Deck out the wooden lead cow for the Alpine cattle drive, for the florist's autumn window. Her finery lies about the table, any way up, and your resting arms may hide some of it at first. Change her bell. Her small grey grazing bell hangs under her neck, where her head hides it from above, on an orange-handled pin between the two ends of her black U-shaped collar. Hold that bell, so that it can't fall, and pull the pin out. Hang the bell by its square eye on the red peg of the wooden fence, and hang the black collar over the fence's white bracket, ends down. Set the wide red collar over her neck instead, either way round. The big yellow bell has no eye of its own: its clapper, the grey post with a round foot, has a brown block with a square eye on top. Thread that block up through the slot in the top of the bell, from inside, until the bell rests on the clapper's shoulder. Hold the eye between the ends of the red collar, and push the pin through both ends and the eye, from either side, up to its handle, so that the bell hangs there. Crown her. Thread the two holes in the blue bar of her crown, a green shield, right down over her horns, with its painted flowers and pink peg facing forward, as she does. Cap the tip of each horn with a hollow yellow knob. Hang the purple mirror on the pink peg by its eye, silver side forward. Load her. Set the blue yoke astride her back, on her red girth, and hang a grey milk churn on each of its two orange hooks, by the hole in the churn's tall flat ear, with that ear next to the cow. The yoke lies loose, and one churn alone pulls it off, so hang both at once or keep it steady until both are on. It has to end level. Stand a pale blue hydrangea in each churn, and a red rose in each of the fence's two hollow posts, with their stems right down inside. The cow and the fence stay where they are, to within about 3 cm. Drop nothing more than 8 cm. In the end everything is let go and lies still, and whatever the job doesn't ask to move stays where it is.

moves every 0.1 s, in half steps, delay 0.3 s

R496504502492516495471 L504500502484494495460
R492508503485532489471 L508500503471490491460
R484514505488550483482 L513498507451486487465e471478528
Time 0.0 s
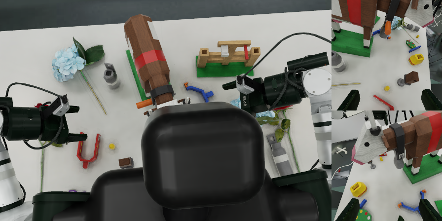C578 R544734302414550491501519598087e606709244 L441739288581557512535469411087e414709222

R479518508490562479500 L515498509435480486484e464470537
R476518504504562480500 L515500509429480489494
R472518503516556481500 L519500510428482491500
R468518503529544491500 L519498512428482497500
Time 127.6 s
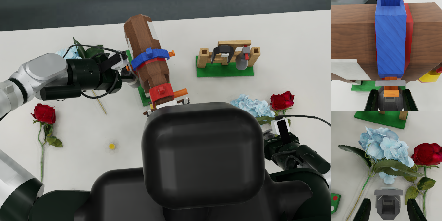C578 R587773284482581556595500530052e607690194 L473743328574562526533500406031e403663269

hold
hold
R500502498498500500460
R500502500500500500460
R500500500500500500462
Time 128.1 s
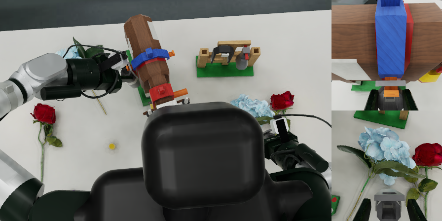C578 R586773284482581555595500530052e607691194 L473743328574562526533500406031e403663269

R500500500500500500469
R500500500500500500469
R500500500500500500469
hold
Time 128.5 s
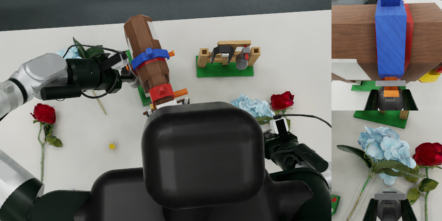C578 R586773284482581555595500530032e607691194 L473743328574562526533500406031e403663269

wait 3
R500492500
R500484500
R498470496500490500490
R495460489502478502490
R492462483502464502490
R488470479502458502490
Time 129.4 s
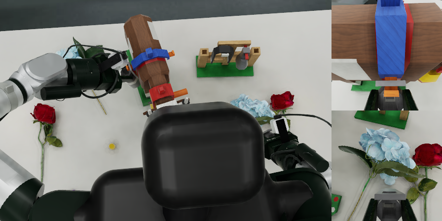C578 R586771283481582554595501532032e610687196 L473743328574562526533500406031e403663269

R486474483502458502490
R485476487500460502490
R485478493500462502490
R482480494500466502490
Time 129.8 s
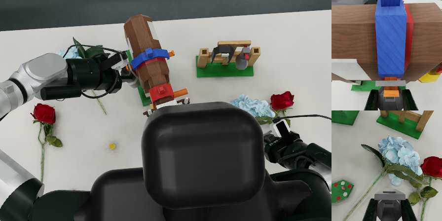C578 R584764281467580550584502554032e622674203 L473743328574562526533500406031e403663269

R484482501500470500490e525436619
R484484503500472500490
R482486504502474502490
R485488507500478502490e493462594
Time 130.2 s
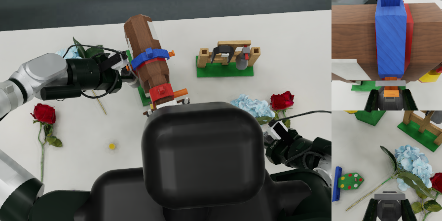C578 R580759280454579541569503573032e633658224 L473743328574562526533500406031e403663269

R487488509500478500490e489470571
R489486511502480500490
R485488511502482500490
R485488513502482500490
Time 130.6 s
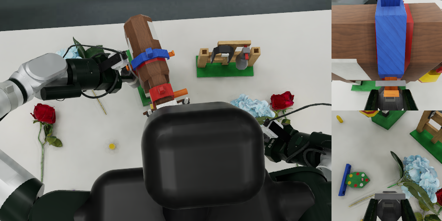C578 R576756281446578532555504584031e633650244 L473743328574562526533500406031e403663269

R485488515502482500490
R487488515502484500490
R484488517502484500490
R482488518502482502490
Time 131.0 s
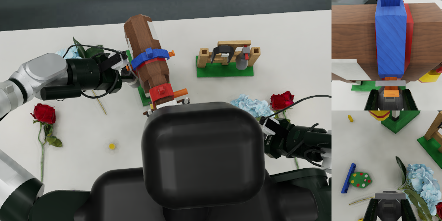C578 R573754283442577525544504590031e632647251 L473743328574562526533500406031e403663269

R480486522504480502490
R478486524504480500490
R467482531502476502490
R458480540502470502490
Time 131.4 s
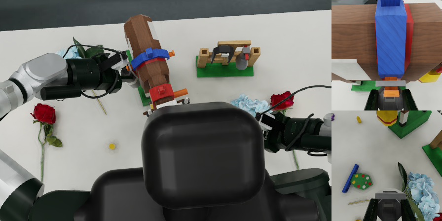C578 R570752286438577518533504594031e631647255 L473743328574562526533500406031e403663269

R442476563504462502490
R428472580506458505490
R419472595506460505490
R414476601504462504490
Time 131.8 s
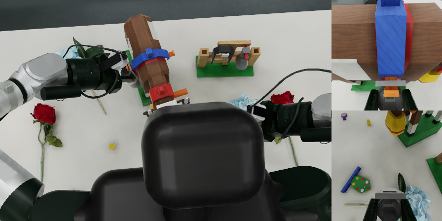C578 R562748292435576507514504599031e628649262 L473743328574562526533500406031e403663269

R412480604504468502490
R412482602504474502490
R419488595504478502490
R421490591502482502490
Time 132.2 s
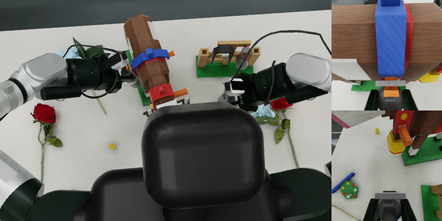C578 R546744310434574489486502599031e618656278 L473743328574562526533500406031e403663269

R430494580502488502490
R435496574502492502490
R444500563
R447498557502498502490
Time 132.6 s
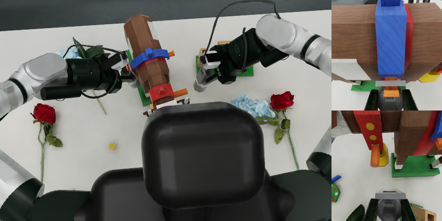C578 R530742328435573480471501596031e600664293 L473743328574562526533500406031e403663269

R452498542
R453500530
R465498511
R476498500
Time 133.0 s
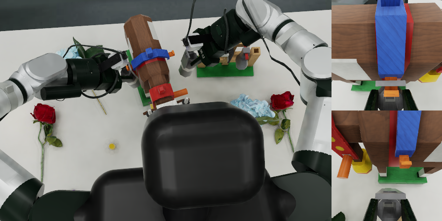C578 R519742340435573478468500595031e582670300 L473743328574562526533500406031e403663269

R490498497
hold
hold
hold
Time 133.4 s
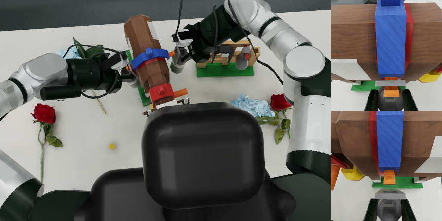C578 R513742343435573478468500595031e575672301 L473743328574562526533500406031e403663269

hold
R502498502
R502498502
R500498500
R496498498
R494498497
R494500499
R496500500
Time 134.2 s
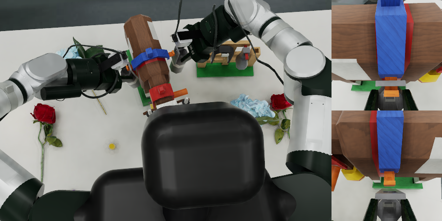C578 R513742342435573478468500595031e575671301 L473743328574562526533500406031e403663269

R494500497
R492500497
R496500498
R494500497
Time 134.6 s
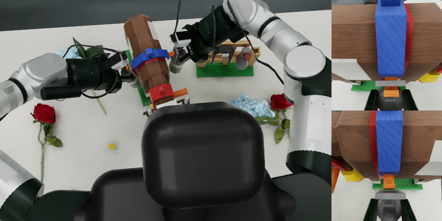C578 R512742342435573478468499595031e575671301 L473743328574562526533500406031e403663269

R494500497
R494500497
R492500497
R494500497
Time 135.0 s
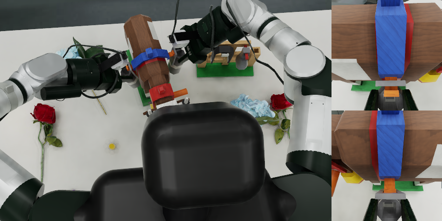C578 R511742342435573478468500595031e575671301 L473743328574562526533500406031e403663269

R494500497
R492502497
R492500497
R492500497
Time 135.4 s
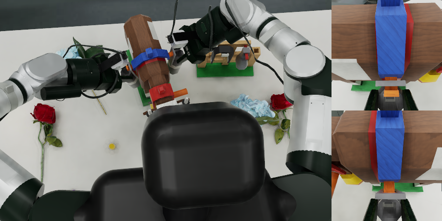C578 R510742341435573479468499595031e575671301 L473743328574562526533500406031e403663269

R492500497
R496500498
R496504498
R498506500
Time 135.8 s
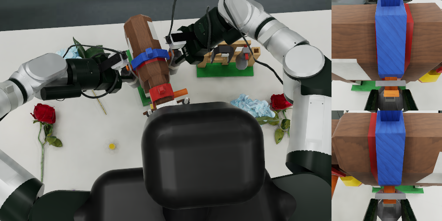C578 R509742341435573479468499595031e575671301 L473743328574562526533500406031e403663269

R498508500
R498508498
R498508496
R500508496
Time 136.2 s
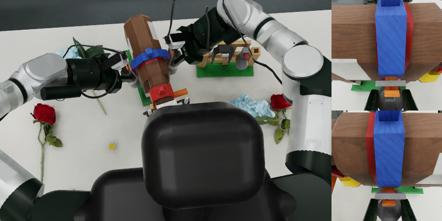C578 R508742341435573479468499595031e574671301 L473743328574562526533500406031e403663269

R500506498
R498504498
hold
hold
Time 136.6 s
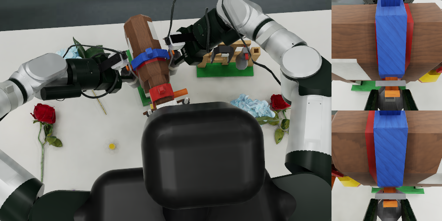C578 R508744341435573479468499595031e574672301 L473743328574562526533500406031e403663269

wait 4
R500500500500500500514 L500500500500500500514
R500500500500500500514 L500500500500500500514
R500500500500500500512 L500500500500500500513
hold
R506494503 L494496497
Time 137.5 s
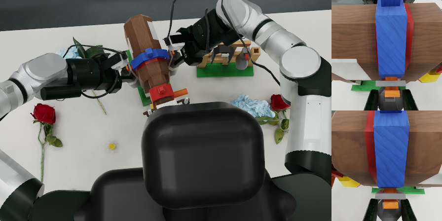C578 R508744341435573478468499595037e573672301 L473743328574562526533500406037e403663269

R512488505 L488490495
R523476510 L479480492
R529466511 L471472489
R538468499 L467478485504490498500
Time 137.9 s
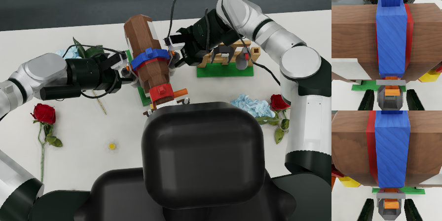C578 R509743341435573478468500595043e574672301 L472743328574563526534500406044e402662269

R546476484500504500500 L470486481511478495500
R547494464498510500500 L476498474511472495500
R545510450496512500500 L480504474511468495500
R544522434496514500500 L482506472506466499500
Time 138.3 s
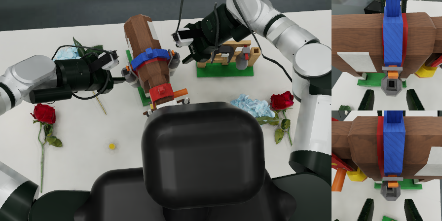C578 R515738341435573479468499595043e581668301 L467738327573561532538503408044e398659263

R543526430496518500500 L479508470502462504500
R546536418494522499500 L475506466495458512500
R544540410494524499500 L470508457489456515500
R547548400492526497500 L466508453474460520500
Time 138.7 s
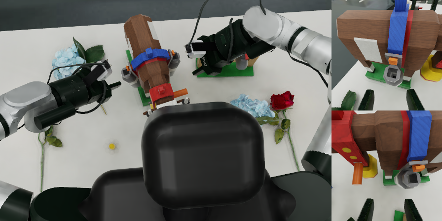C578 R524740329432572485480501598043e599663294 L462738322561557555562510422044e392662251

R546550396492530497500 L465508449464466521500
R546554392494532497500 L468502459462478517500
R544554392494532495500 L471502461463488509500
R540554393493530493500 L473500467466494503500e500468498
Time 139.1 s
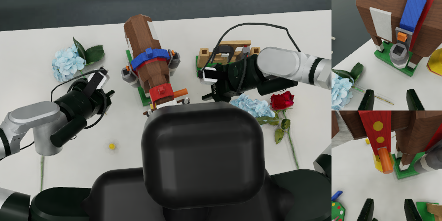C578 R531748313431572495497504600043e611661285 L455740314537571560580509440044e390659247

R537552399493530493500 L475502468468496499500e499476494
R532548409493528491500 L472502473470498495500
R530544416493524491500 L472502473473500491500
R523538426495520493500e517538467 L470502473477500490500
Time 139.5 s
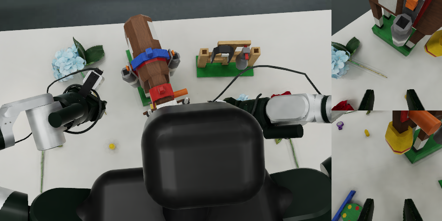C578 R539759293434574508520507598043e619661278 L450741306529587541584498445044e390651248

R522536432495518493500e522542456 L471504469479502490500
R520536432495520491500 L469504467479502488500
R521540426495522491500 L467504465479502486500
R525548406493522489500e516558433 L460508456481502484500
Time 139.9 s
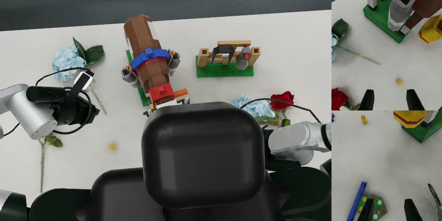C578 R546768275441579517538508592043e621668272 L444742299536591521581481445044e390647246

R530554394493524487500e516564413 L456508450486502483500
R530558390493522489500 L460508456491500491500
R528558392495516491500 L469508467494498497500
R521542422497510494500 L486504481
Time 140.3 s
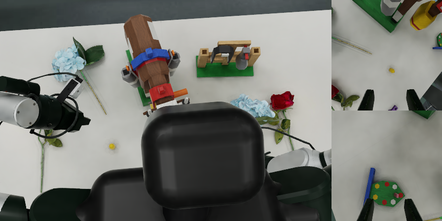C578 R550776261449583523551507586043e623677263 L439742292546588510577466445044e389645243

R513524449e505516446 L493502491
R506510480e507502463
R505504494
R502500504
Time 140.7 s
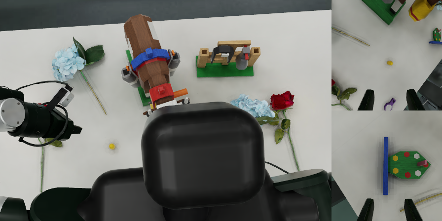C578 R554786243456586525559507580043e624687250 L434743287548587507576462447044e389644240

hold
hold
hold
hold
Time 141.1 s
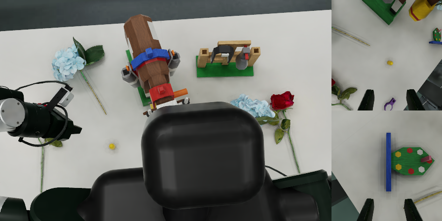C578 R555786241456586525560507580043e624688246 L434743287548587507576462447044e389644240

R496512504500500500487
R487522507502500500487
R479532512502500500492
R477540514
R479536514
R483528510e485524493
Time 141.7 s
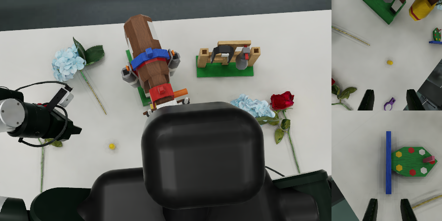C578 R554790242456586526560507580032e623690246 L434743287548587507576462447044e389644240

R489518507e491514491
R496510504
R498504500
R498500500
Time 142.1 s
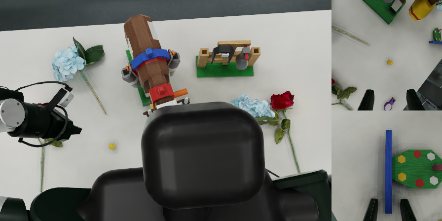C578 R550796244456586526559506580031e619695245 L434743287548587507576462447044e389644240

hold
hold
R498500500502500500469
R498500500502500500469
R498500500500502500483
